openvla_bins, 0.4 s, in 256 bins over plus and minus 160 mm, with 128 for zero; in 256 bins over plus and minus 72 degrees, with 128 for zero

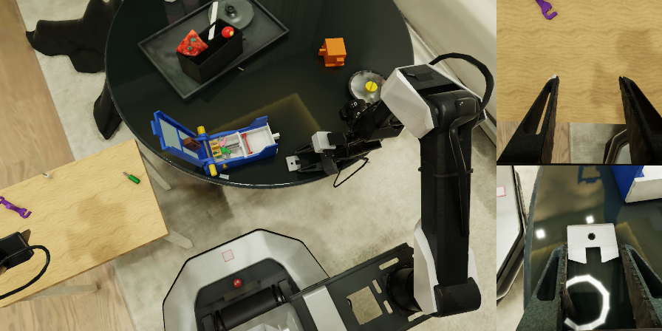R 137 -11 783, -86 29 42, -15 -93 33, 39. L -449 143 575, -25 -22 94, 90 -42 14, 49. Camera 742, 0 -34 -94

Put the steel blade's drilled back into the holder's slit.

116 128 93 151 127 116 67 128 128 128 128 128 128 125
